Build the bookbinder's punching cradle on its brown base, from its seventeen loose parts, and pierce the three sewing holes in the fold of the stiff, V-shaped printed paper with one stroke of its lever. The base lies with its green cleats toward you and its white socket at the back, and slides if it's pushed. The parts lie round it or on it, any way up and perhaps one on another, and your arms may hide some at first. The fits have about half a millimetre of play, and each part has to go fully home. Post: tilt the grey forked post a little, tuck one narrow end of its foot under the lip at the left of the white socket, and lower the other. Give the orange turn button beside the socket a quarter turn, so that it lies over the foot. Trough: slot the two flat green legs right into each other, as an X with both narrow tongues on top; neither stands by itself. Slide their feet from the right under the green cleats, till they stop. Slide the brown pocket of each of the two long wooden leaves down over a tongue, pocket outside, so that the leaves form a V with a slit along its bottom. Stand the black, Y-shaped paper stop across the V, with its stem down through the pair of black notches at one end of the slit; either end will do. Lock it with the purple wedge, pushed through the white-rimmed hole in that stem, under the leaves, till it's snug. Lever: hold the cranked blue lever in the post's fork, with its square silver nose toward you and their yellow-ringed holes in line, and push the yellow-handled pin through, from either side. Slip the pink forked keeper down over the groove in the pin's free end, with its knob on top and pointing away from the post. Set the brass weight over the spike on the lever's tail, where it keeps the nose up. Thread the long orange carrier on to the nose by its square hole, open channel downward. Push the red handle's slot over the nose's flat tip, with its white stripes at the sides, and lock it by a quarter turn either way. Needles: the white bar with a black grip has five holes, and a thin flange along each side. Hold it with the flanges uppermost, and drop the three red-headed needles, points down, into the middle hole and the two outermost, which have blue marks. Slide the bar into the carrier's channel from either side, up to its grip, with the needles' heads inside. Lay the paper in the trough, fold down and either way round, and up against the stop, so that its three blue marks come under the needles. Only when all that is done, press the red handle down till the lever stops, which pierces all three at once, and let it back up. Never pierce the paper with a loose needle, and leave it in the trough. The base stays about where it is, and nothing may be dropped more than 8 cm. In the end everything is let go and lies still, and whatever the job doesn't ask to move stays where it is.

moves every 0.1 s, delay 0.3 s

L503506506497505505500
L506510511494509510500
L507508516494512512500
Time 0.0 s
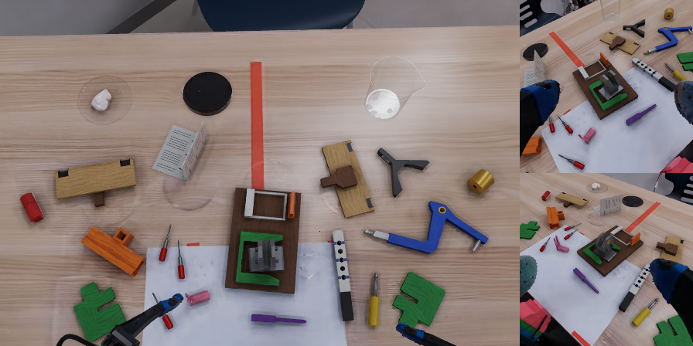C571 R526653252438524574577499564094e559605172 L489651261554531578580510441094e441616176

L508505518495512511500
L509507519495512511500
L508508519495512511500
L508508520495512511479
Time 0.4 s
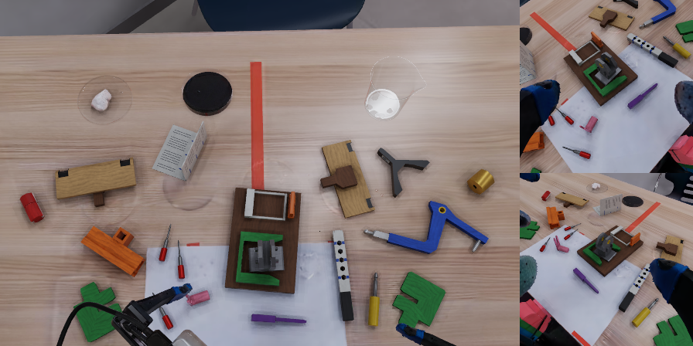C571 R526653252438524574577499564094e559605172 L490658263556549566570513430094e440621181

L509508520495511511479e492521548
L510507521496511511471e490517552
L507508521496513512481
L506508521495513512490
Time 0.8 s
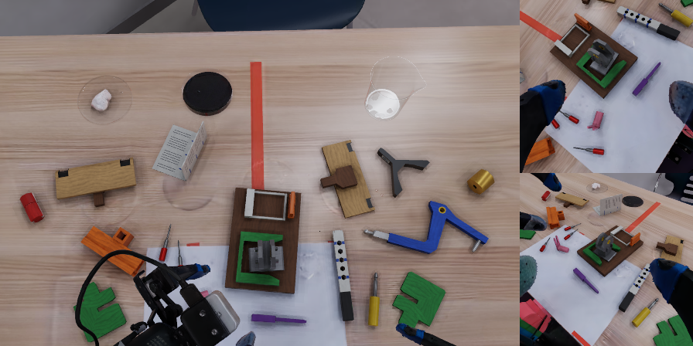C571 R526653252438524574577499564094e559605172 L493665269556567548554513417075e439631196

L508508521495512512500
L511507521495512511500e502502554
L511507520495512510500e501497555
L505509522495512513500
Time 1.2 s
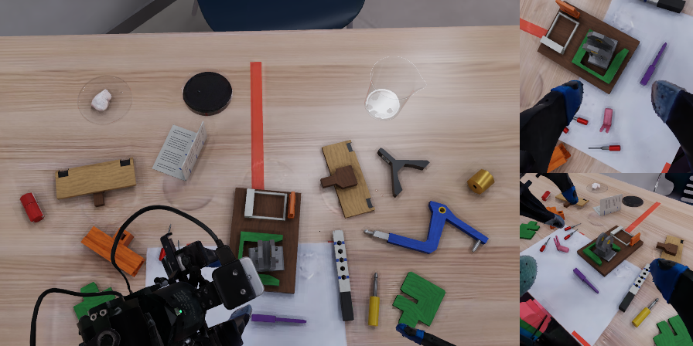C571 R526653252438524574577499564094e559605172 L494671274548582530537512408056e438636215

L504510522495511514500
L511507519494511510500
L512505516495510508500e511486542
L509504513496508506500e505484536
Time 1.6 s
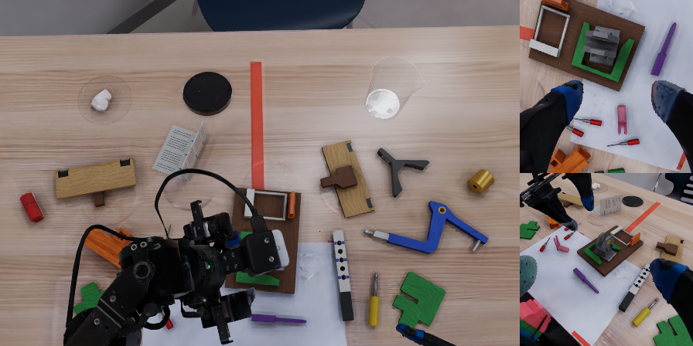C571 R526653252438524574577499564094e559605172 L495676280536592514521507402056e441635232

L504504512499506505500
L503504509500503503500
L507505502
L508506500499503501500e499491513
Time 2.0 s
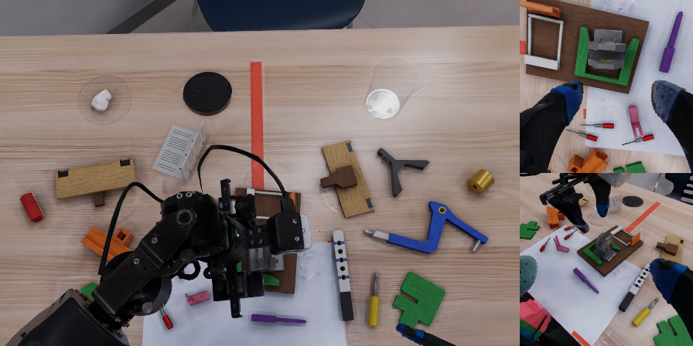C571 R526653252438524574577499564094e559605172 L497679285527596504510501401056e445632244

L507506500498503501500e498488516
L503505504499502502500
L499503505
L503501500
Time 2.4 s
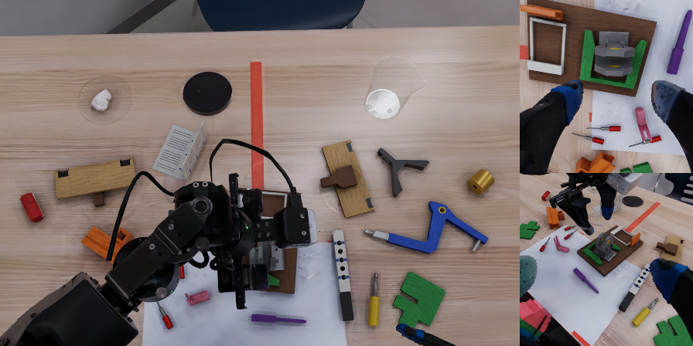C571 R526653252438524574577499564094e559605172 L500682284526596500506499400056e446630248

L504500498e498495505
L504500498e497496504
hold
hold
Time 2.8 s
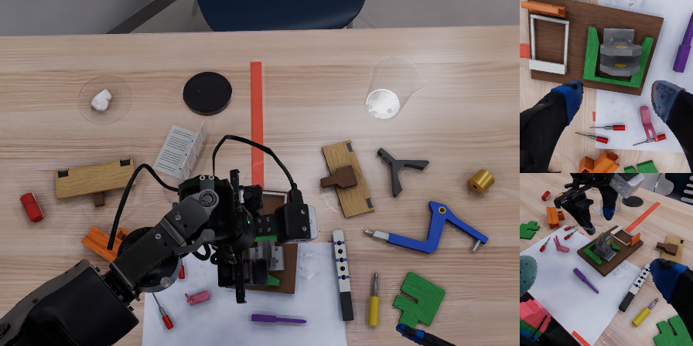C571 R526653252438524574577499564094e559605172 L499683286524597501507499400056e446628250

L501500499
hold
L503509497
L504516496500501500500
L504518495
L505512494e501496506
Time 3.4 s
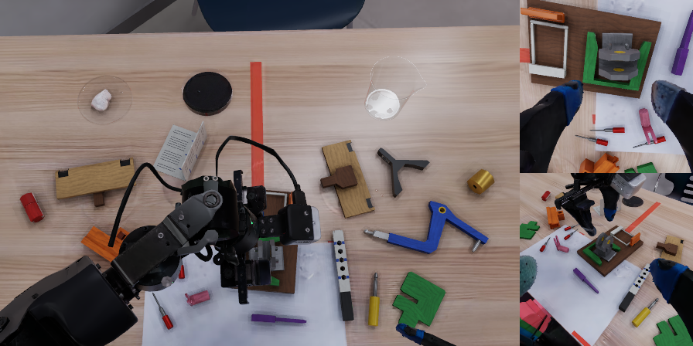C571 R526653252438524574577499564094e559605172 L499683286525597501506500400056e446627251

L505509495e501494507
L502508500
L501507503
L503508500
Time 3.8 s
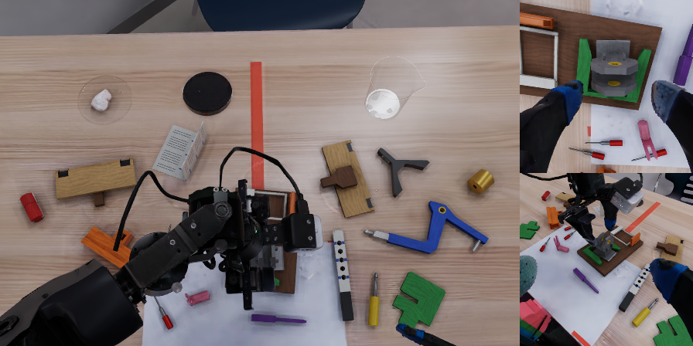C571 R526653252438524574577499564094e559605172 L501689284525597500505498400056e447628252

L504505499
L503505498
L504507498
L503506498
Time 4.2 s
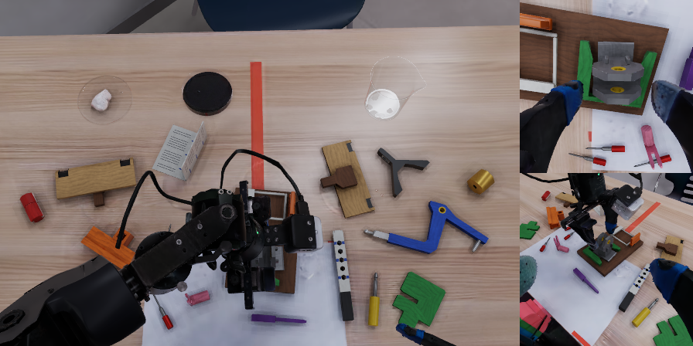C571 R526653252438524574577499564094e559605172 L501691285525597501506500400056e448627252

L503503498
L502501498
L502501498500501500473
L502501499500501500473
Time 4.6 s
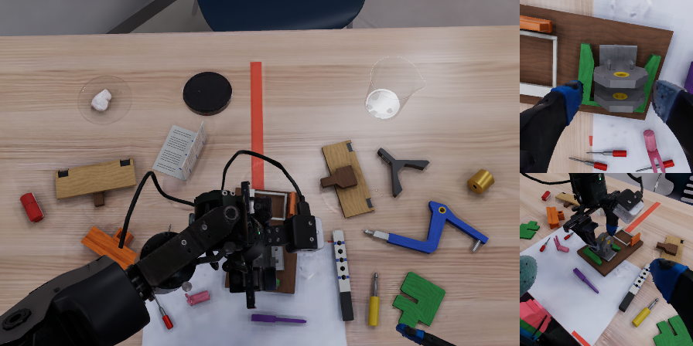C571 R526653252438524574577499564094e559605172 L501693286524597501506500400056e449627253

L502501498499501500485
L502501499499501500490
L501501499500500500490
L501500499500500500490
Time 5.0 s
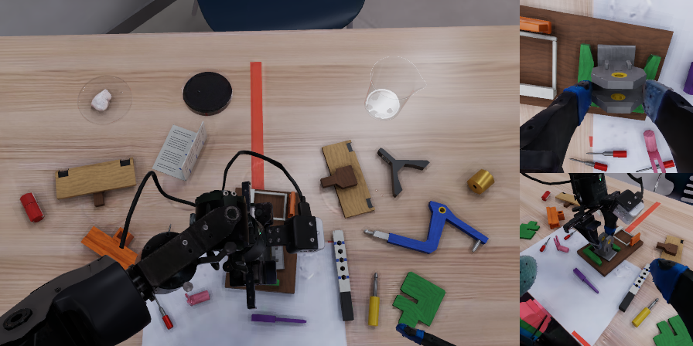C571 R526653252438524574577499564094e559605172 L502693286524597501505500400040e449627253

hold
hold
hold
hold
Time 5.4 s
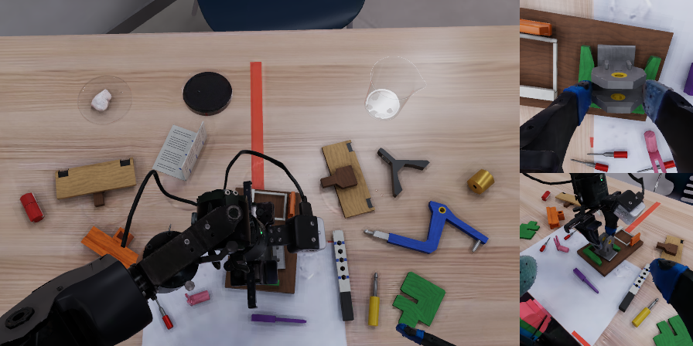C571 R526653252438524574577499564094e559605173 L502693286524597501505500400040e449627253

R499504503494501504500 L499487500500499499490
R498508506488501509500 L499474502
R497509508487501510500 L502471499505500492490
R497509508487501510500e520506512 L505474495509501486490
R498510507487501510460e526504515 L503481489510501484490
R497511506486500509460 L501486485509501484490
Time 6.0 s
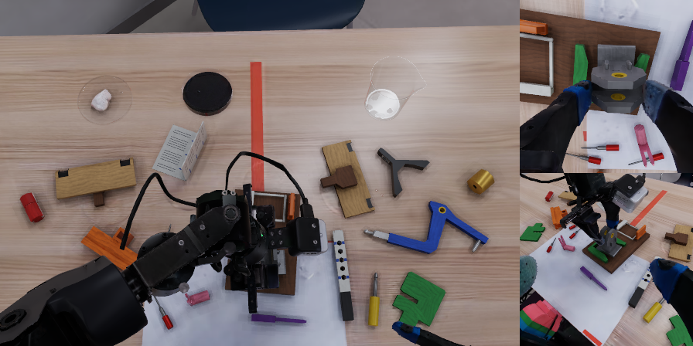C571 R526655253437528573577513562094e560606174 L503688284526597500505499400040e446627252

R497511507486502509460 L501487485509500483490
R497509507487501510460 L500487485509500483490
R497510507487501510472e522505519 L500487485508500484490
R498511508487502509488e525503522 L500487485508500484490
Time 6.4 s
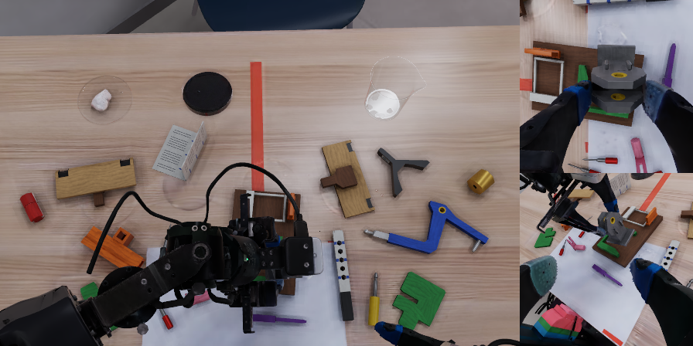C571 R525659257435533568576538554049e567609179 L507680279550585514504514401040e436627244

R498512506486501509500 L501487485509501484490
R498511506487501509500 L501488484508501485490
R499507504492500505500 L499494489504500491490
R496506506495500503500 L499494491504500493490
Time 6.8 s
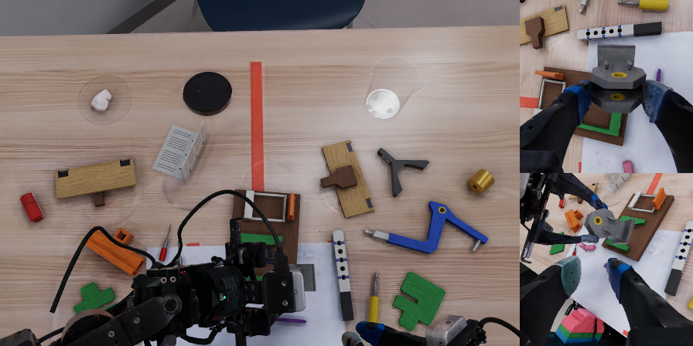C571 R524662260432535564571556544021e572612184 L509675274567571522507524403040e429627236

R493507507496500503500e504507512 L501492493506501491490
R493507508497501502500e504508512 L501491492505501491490
R495505505497500501500 L499495495503500494490
R498502503 L497495498502500497490
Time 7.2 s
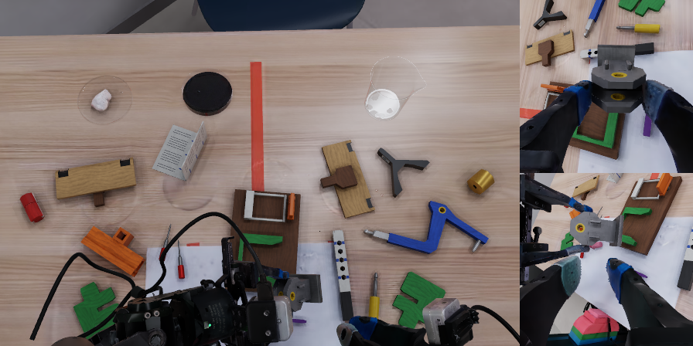C571 R522665262430537561566566536021e574614188 L510672269577558527510531405040e425626231

R501502501 L495494499503500498490
R501502500 L495494501503500498490e496498492
L494495501e496498493
L493494502
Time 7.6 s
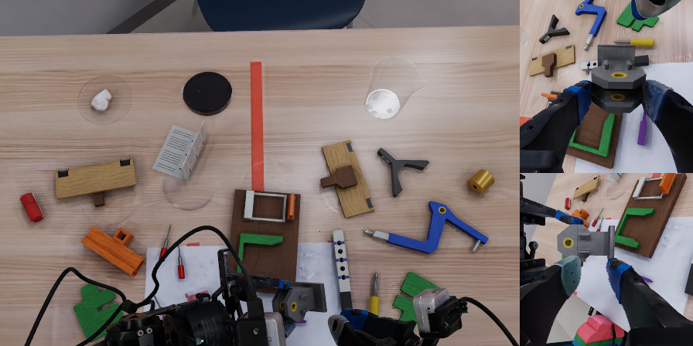C571 R521666264429537560565568534021e575616191 L510670267581551528512533406040e423625228

L495494502
L497495503
Re504498503 L498496504
Re504498503 L498497504
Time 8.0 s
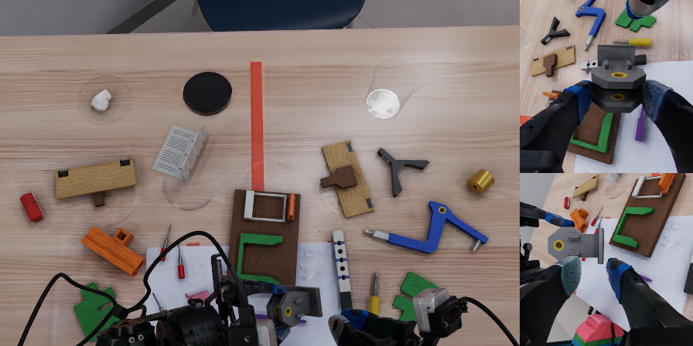C571 R521666264429537560565568534021e575616191 L508669265582550528511534407040e422624226

L499497504
L499497504
L499497503
L500498502
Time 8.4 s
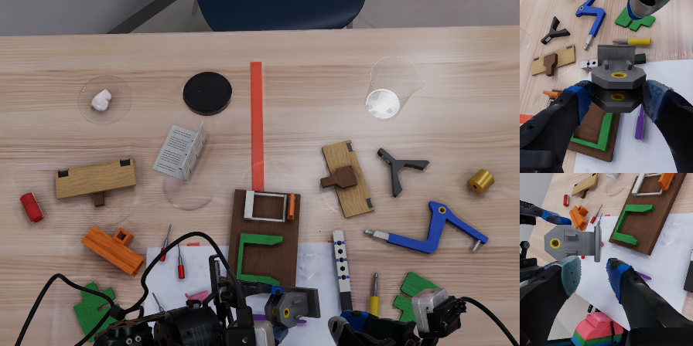C571 R521667263429538559565568534021e576616192 L508669265582550528511534407040e421624226

hold
hold
hold
R495503504
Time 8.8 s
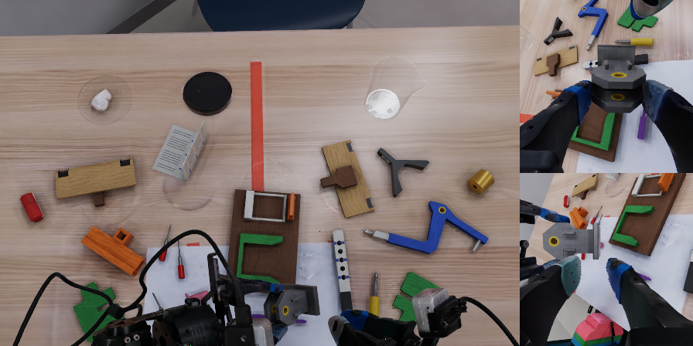C571 R521666264429538560565568534021e575616192 L508668266582550529512535407040e421624226

R491505507500500499500
R490505508
R491504505
R493504505
R493504504
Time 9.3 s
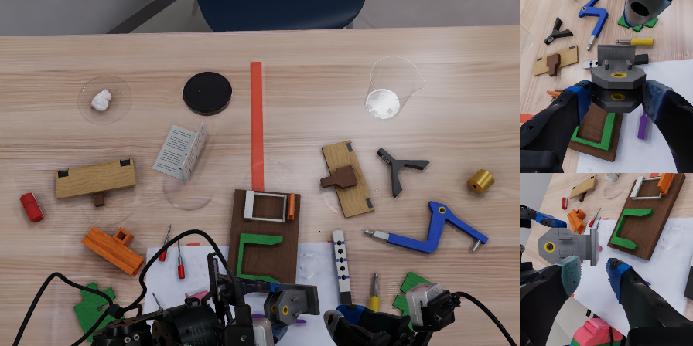C571 R518668266430538560566567534021e574618193 L508668266582550529512535407040e421624226

R493503504
R493503504
R493503504
R496503502
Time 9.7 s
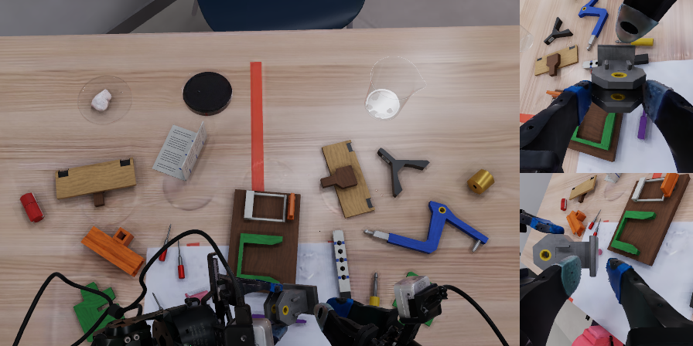C571 R516669268430538560566567534021e573621194 L507668266582550529512535407040e421624226

R498502500
hold
R498500499500500500478
R498500499500500500478
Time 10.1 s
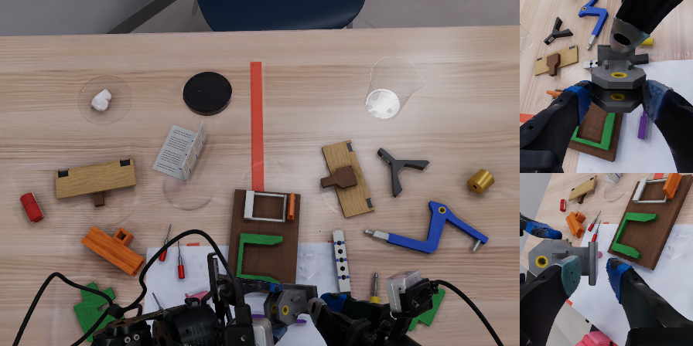C571 R515670269430538560566567534021e571623195 L507668266582550529512535407040e421624226

R499500500500500500491
R500501500500500499495
R500501499500500499495
R500501500500500500495
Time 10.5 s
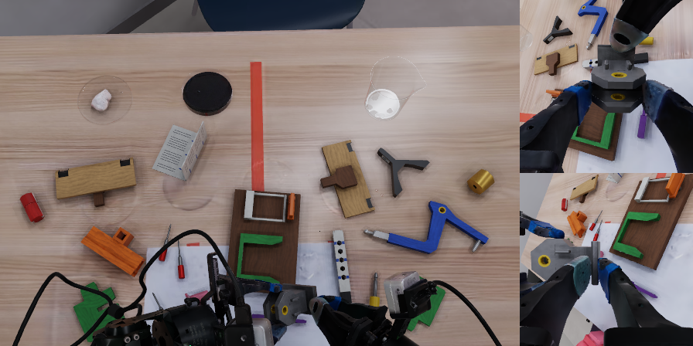C571 R514670269429538560565568534006e571623195 L507669266582550529512535407040e421624226

hold
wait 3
L500499500500500499514
L500499500499500499513
L499501501499499501509
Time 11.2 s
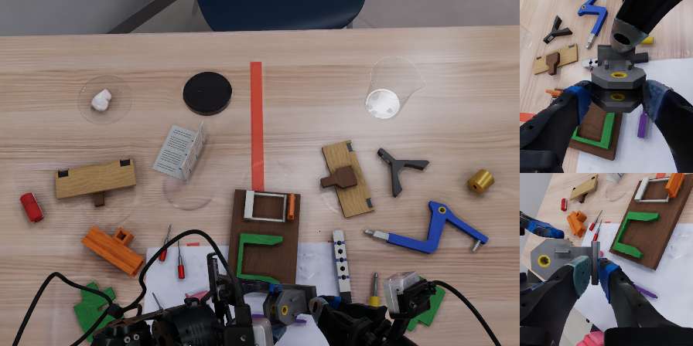C571 R514670269430538560565568534006e571623195 L507669266581550529512535407040e421624226

R498496500 L498503501
R499497500
R499498500
R499498500 L489495497
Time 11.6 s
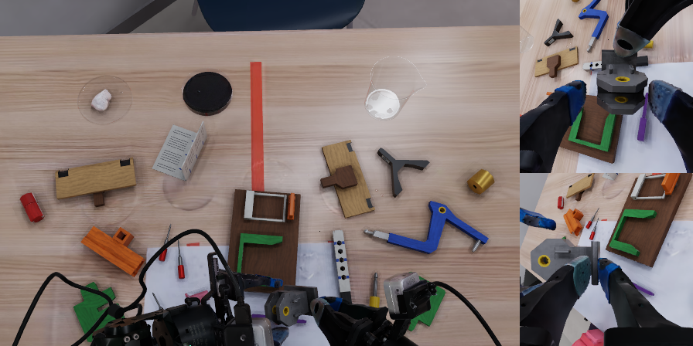C571 R515671269430539560566567533006e571623195 L508668266582549529512534407051e421624226

L479489493
L476490494498495497500
L479494496495489493500
L484499496492486491500
